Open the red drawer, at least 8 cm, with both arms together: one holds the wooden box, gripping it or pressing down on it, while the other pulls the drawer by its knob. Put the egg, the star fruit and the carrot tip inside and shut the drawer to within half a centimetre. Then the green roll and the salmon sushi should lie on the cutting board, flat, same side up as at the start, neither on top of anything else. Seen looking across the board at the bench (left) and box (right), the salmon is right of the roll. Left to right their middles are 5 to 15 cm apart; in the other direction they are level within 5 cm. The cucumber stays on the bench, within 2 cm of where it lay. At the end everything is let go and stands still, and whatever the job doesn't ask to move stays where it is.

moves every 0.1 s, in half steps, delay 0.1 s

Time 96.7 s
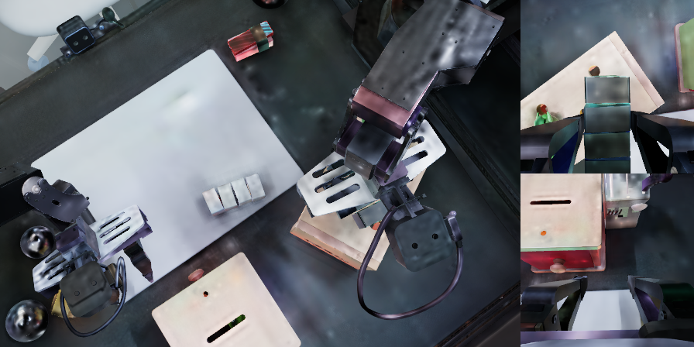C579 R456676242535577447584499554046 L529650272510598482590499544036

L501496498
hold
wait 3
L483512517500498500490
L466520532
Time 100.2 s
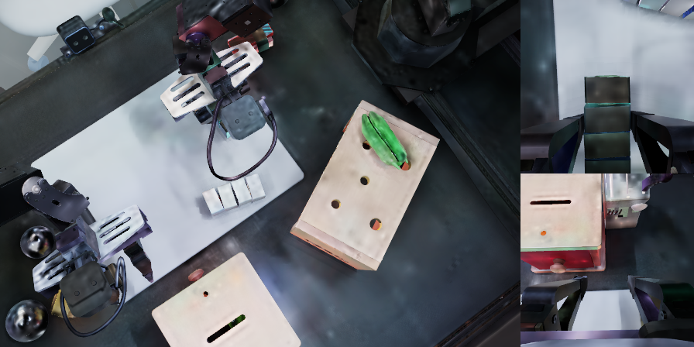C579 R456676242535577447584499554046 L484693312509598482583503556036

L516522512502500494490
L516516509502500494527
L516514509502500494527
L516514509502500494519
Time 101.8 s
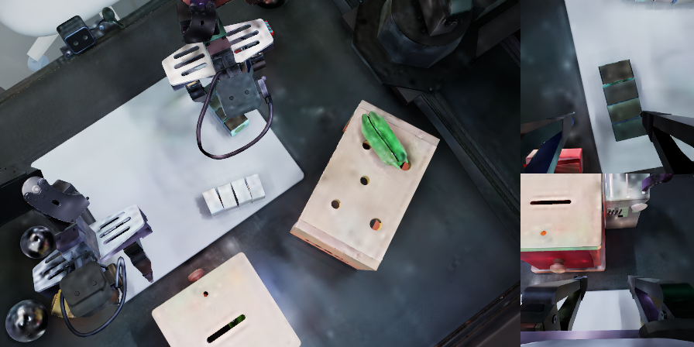C579 R456676242535577447584499554046 L487683319509598481593498537061

L507488528500544503500
L507488525499544504500
L507490525499544504500
L507490525499544504500
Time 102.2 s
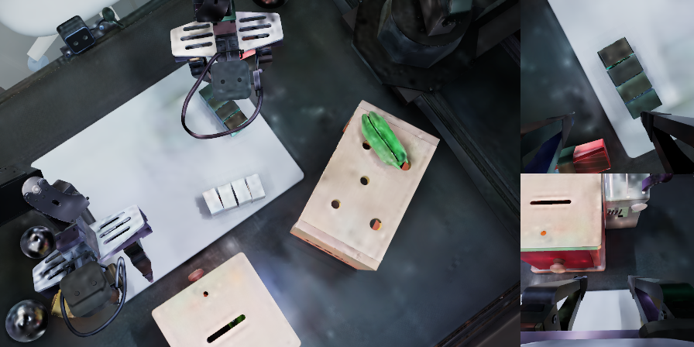C579 R456676242535577447584499554046 L490682324503598479600499508061

L508492526499544502500
L507492528499544502500
L504492528500544503500
L505494526500544503500
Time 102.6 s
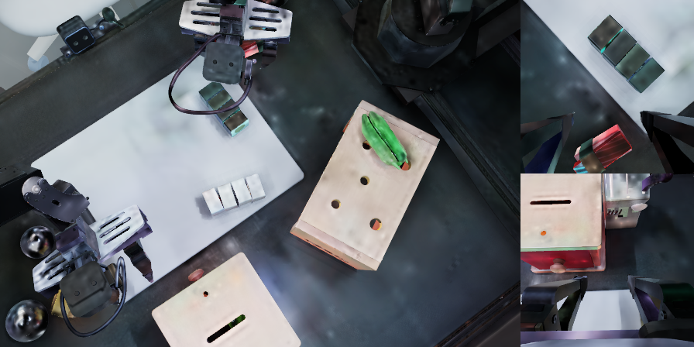C579 R456676242535577447584499554046 L491682329498598479599498484061

L504496528499544504500
L505498526500544503500
L504500528500546503500
L507502525500544503500
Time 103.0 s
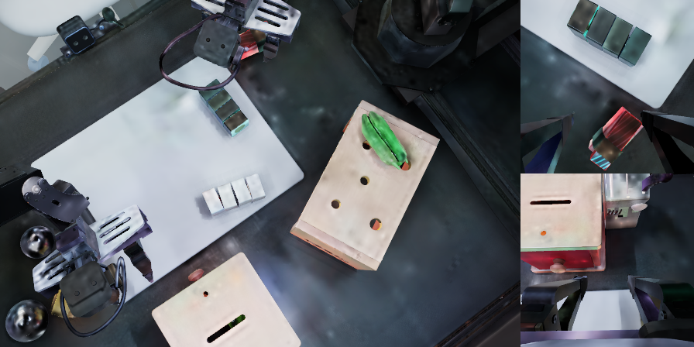C579 R456676242535577447584499554046 L493683334493598481591498458061

L505504526500544503500
L503504527500544503500
L504506525500544503500
L503508527502542504500
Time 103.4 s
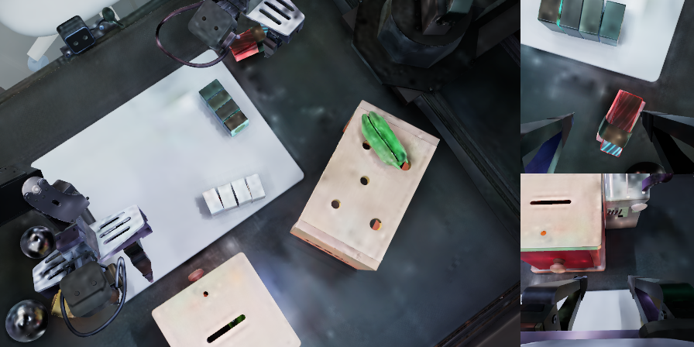C579 R456676242535577447584499554046 L495684339487598484574498432061

L502508524502540504500
L500508520500534503500
L500506517500530503500
L499502512500518503500
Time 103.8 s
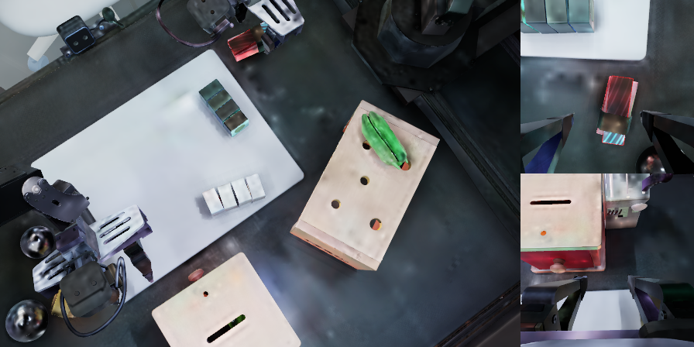C579 R456676242535577447584499554046 L496686342484598487559498419061

L497502510500516503500
L497504510500520503500
L498506513500524503500
L499506512502522501500
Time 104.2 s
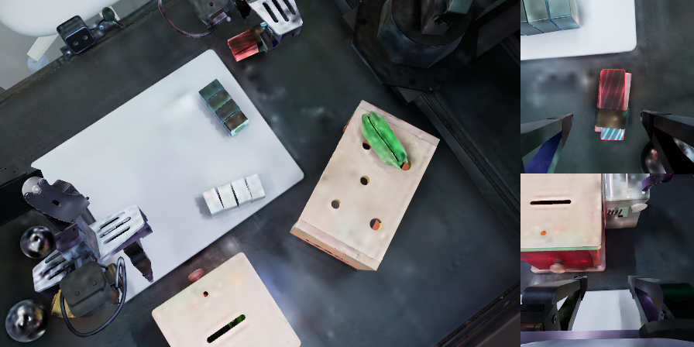C579 R456676242535577447584499554046 L497688344483598489550498413061

L496502509503514502500
L496498505500506503500
L494496501
L496496499
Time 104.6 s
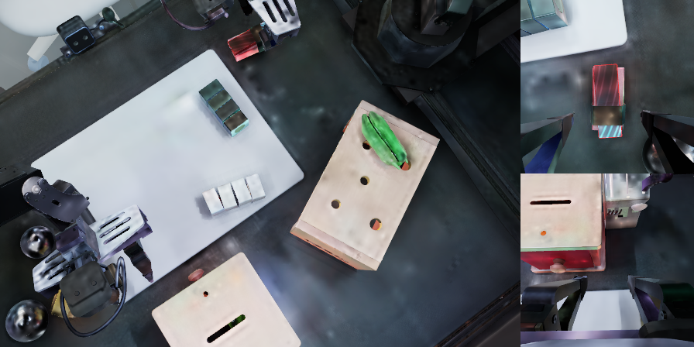C579 R456676242535577447584499554046 L497689345482598490543499410061

L494496501
L494496501
L494496501
L497498500
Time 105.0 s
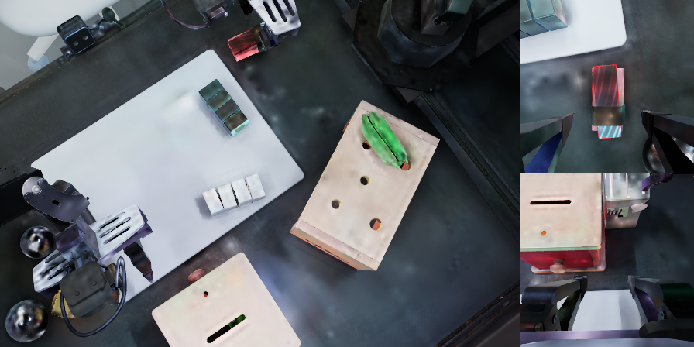C579 R456676242535577447584499554047 L497688345481598490543499409061

L497498500
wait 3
L496520499
L494542495
L496556495
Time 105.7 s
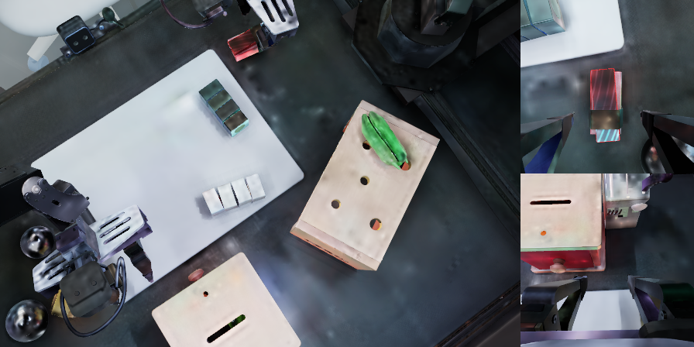C579 R456676242535577447584499554047 L495690345480597490542500409061

L498560493
L500540493501500496482
L505522494501498496482
L506510495500498497490
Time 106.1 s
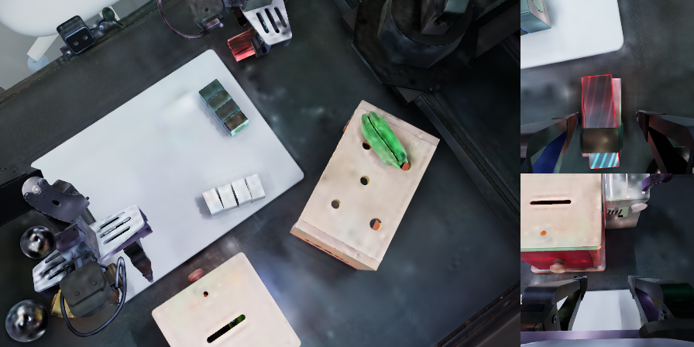C579 R456676242535577447584499554047 L494697345480598491542500409045

L505508496
L505508496
L505506496
L505504496
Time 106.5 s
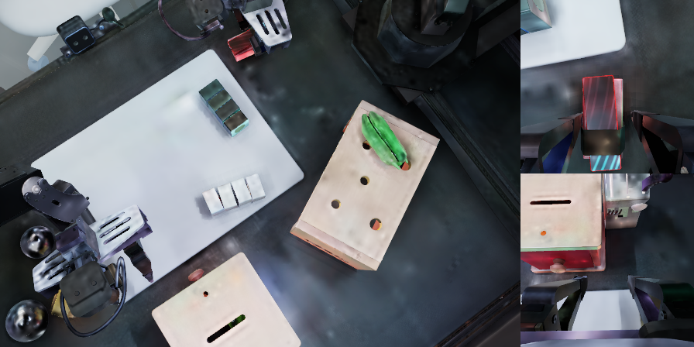C579 R456676242535577447584499554047 L494697345480598490542500409044

L504504498501500498478
L504504498501500498478
L501502498501500498488
L501502498501500498488
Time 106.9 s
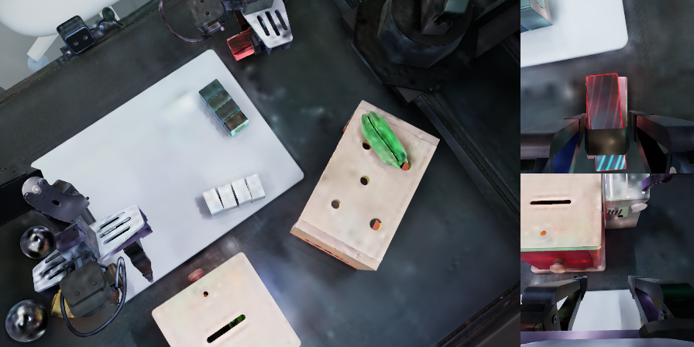C579 R456676242535577447584499554047 L495698345481598491542500409035

L501500498500500500488
L503488500
L504478501
L504456501
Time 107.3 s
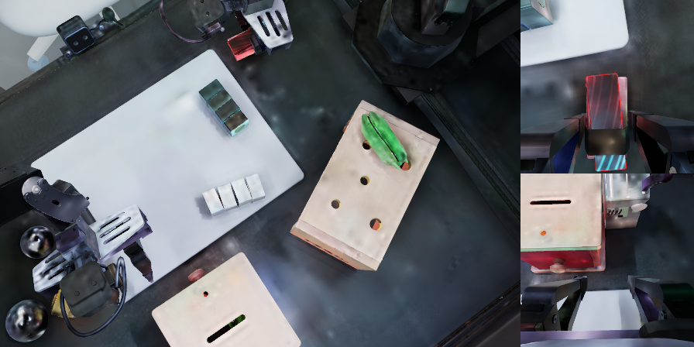C579 R456676242535577447584499554047 L496697345482598491543499410035

L500438503
L492420504
L489408505
L488432503
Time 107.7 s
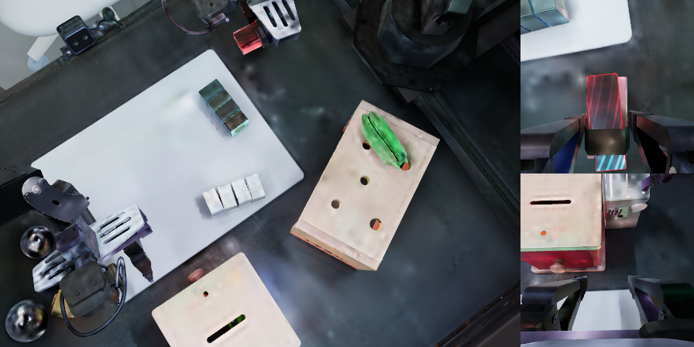C579 R456676242535577447584499554047 L498687344483598490543498410035

L489462505
L486482505
L486486505
L485484504
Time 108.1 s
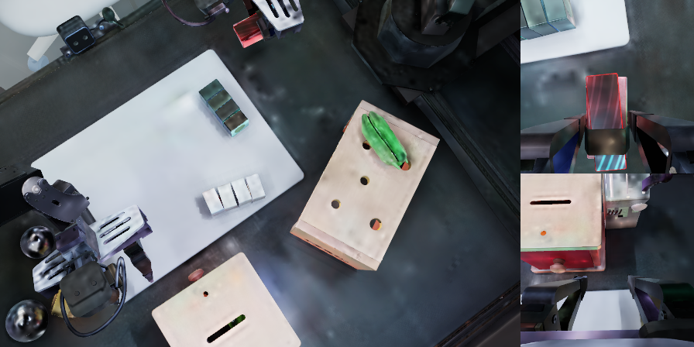C579 R456676242535577447584499554047 L498684344484598490543498410035

L485484504
L488488503
L493494502
L496496502
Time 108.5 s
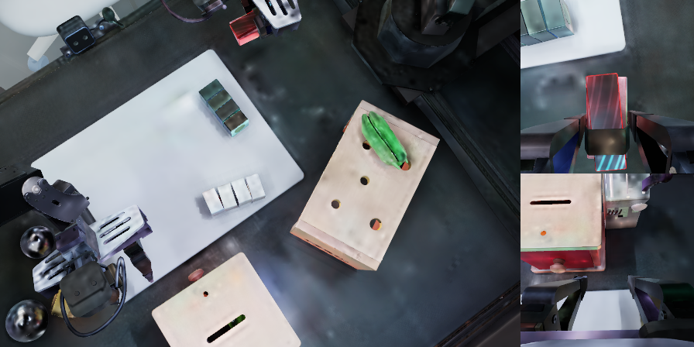C579 R456676242535577447584499554047 L497682345481598491543500410035

hold
hold
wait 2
L492482484
L481464469
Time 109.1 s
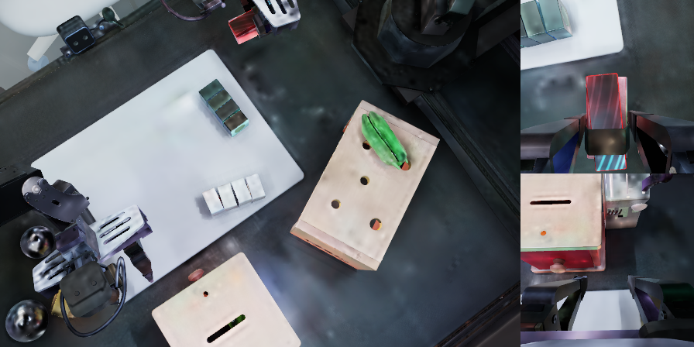C579 R456676242535577447584499554047 L496681345481598491542500409035

L470466446
L463476433
L462488427501494498490
L460496426501494498490
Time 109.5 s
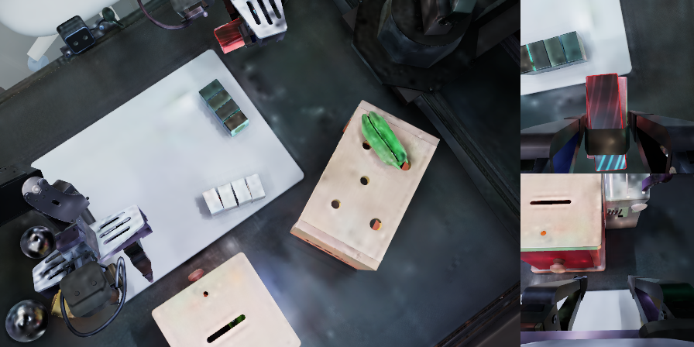C579 R456676242535577447584499554047 L491676337480598491540500409035

L458502425
L457504426
L457504426
L456504425
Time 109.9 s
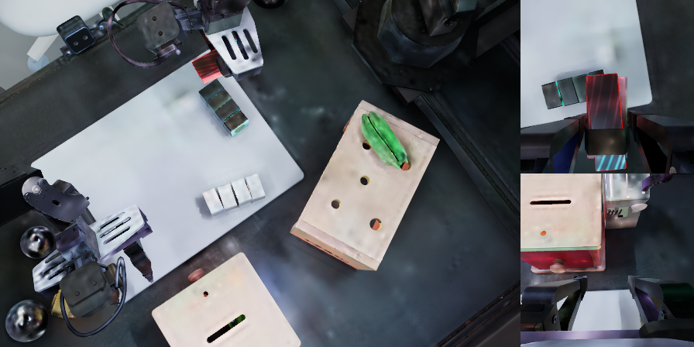C579 R456676242535577447584499554047 L482675323480598490541499409035

L457506426
L460512426
L458516425
L461516429501496498490
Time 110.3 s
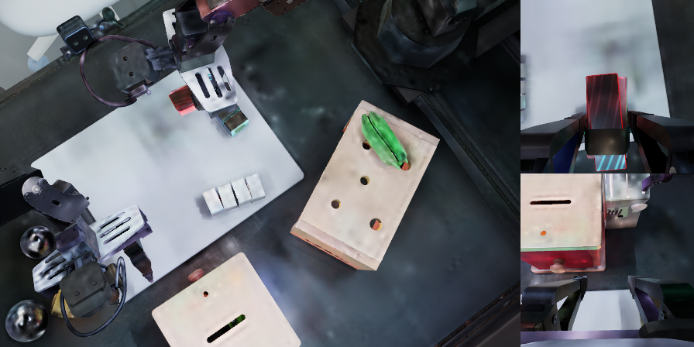C579 R456676242535577447584499554047 L474676310481598490541499409035

L468536439
L475558449
L480554460
L489558475
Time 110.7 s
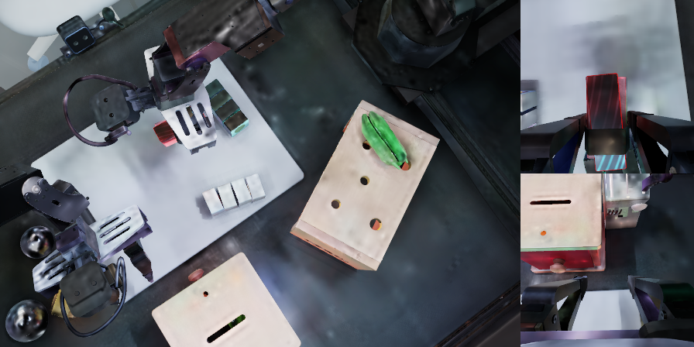C579 R456676242535577447584499554047 L469684301482598490542499409035

L495564484
L499558492
L506550495
L510536497
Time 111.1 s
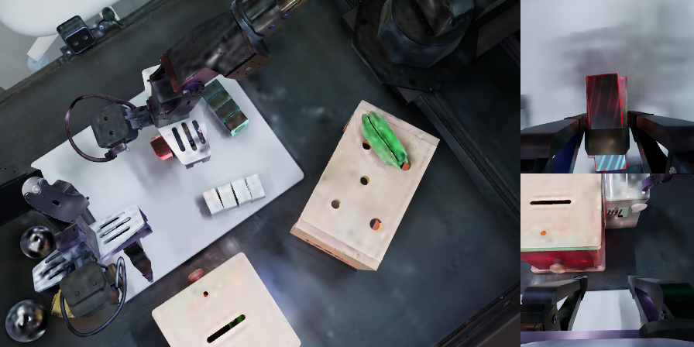C579 R456676242535577447584499554047 L466692300481598490542499409035

L512530497
L512522497
L512514497
L512508497501498498528
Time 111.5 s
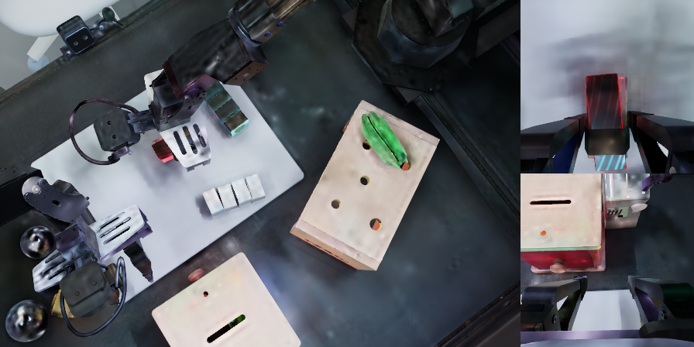C579 R456676242535577447584499554047 L466695300480598490542499409035

L514508498502498497528
L512510497502498497520
L512508497
L511506498
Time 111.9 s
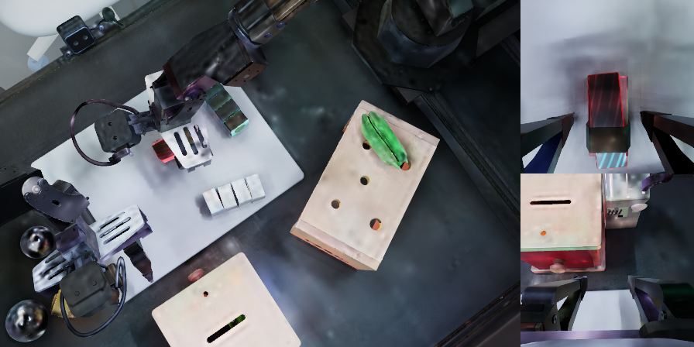C579 R456676242535577447584499554047 L467696299481598490542499409061

L507504500
L502502501
L503474502
L506446502
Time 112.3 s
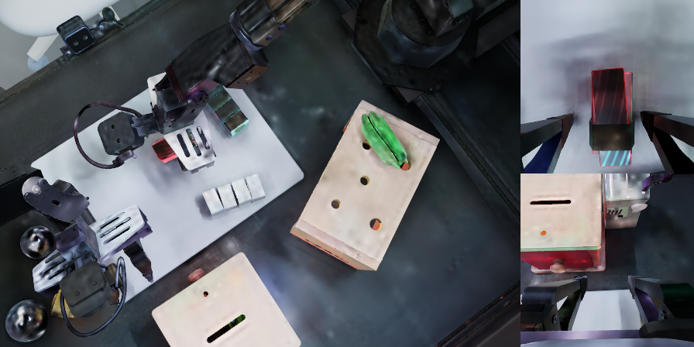C579 R456676242535577447584499554047 L468696299482598491543499409062

L511402505
L512370507498500506500
L519358514497500508500
L527360520497500508500
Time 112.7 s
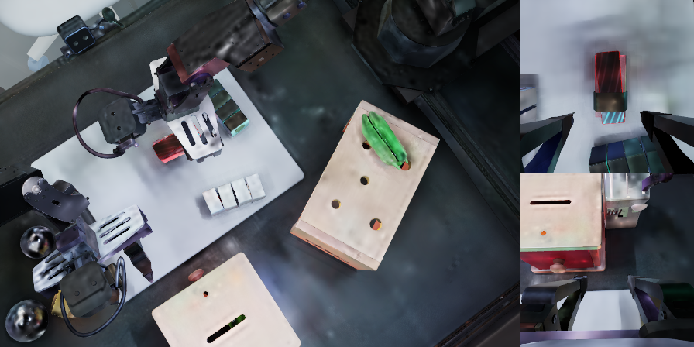C579 R456676242535577447584499554047 L473680302484598492543500410062

L514404515496500505500
L501446506
L492476501
L490480500496500505500
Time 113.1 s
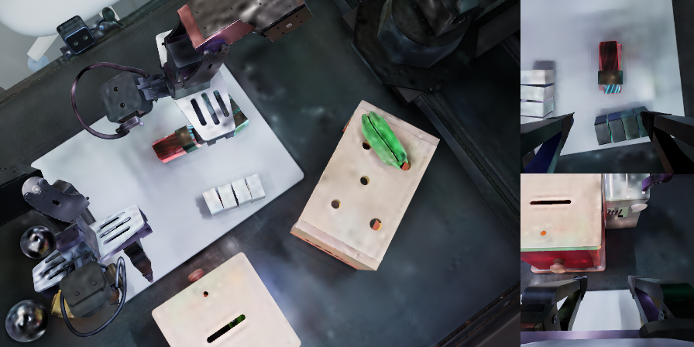C579 R456676242535577447584499554047 L476670303484598492543499410062

L489480502498500506500
L489480502498502506500
L490484500
L492490501
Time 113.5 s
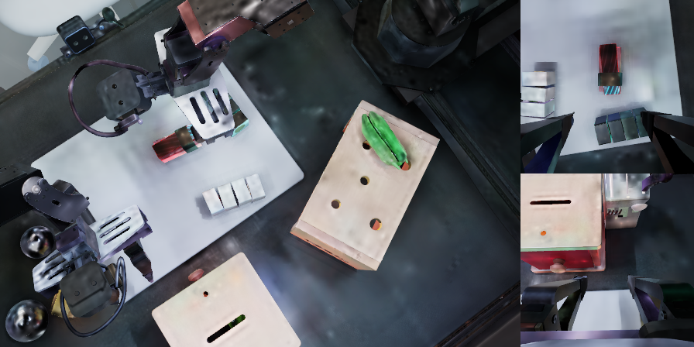C579 R456676242535577447584499554047 L476669303483598491543499410062

L496496502
hold
hold
hold
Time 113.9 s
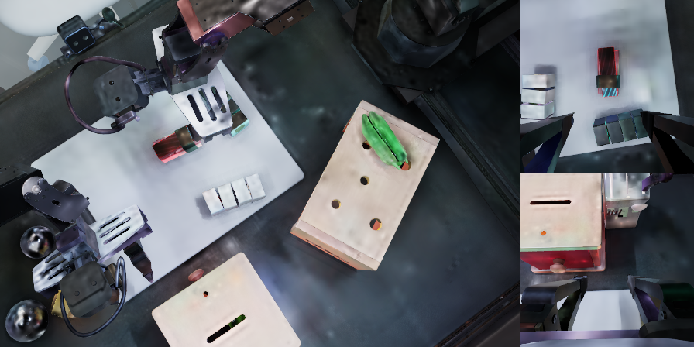C579 R456676242535577447584499554047 L475668304482598491542500409062

hold
hold
hold
hold
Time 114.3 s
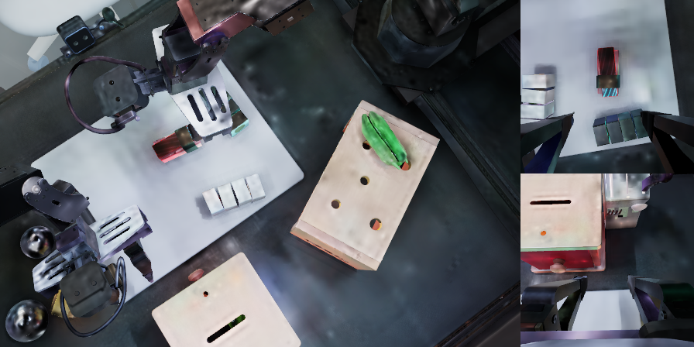C579 R456676242535577447584499554047 L475668304482598491542500409062

hold
hold
hold
hold
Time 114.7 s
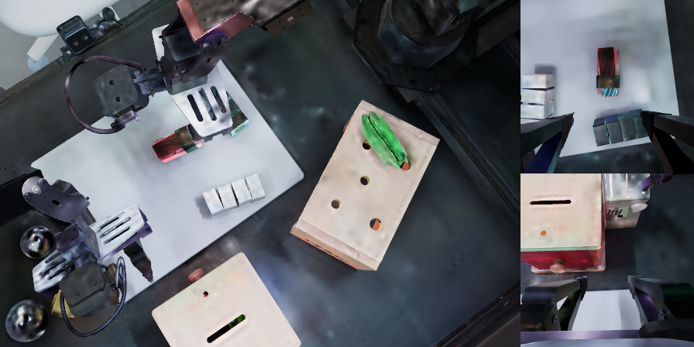C579 R456676242535577447584499554047 L475668304482598491542500409062

hold
hold
hold
hold
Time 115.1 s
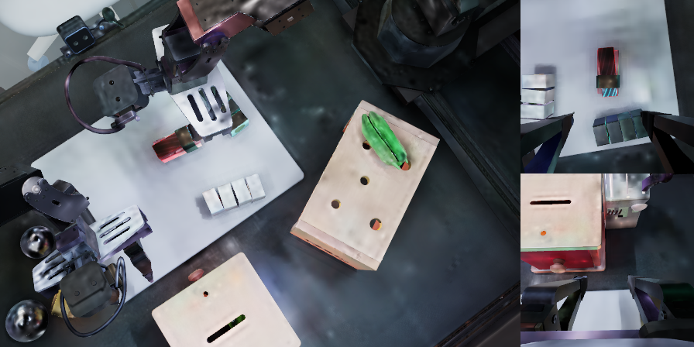C579 R456676242535577447584499554047 L475668304482598491542500409062

done
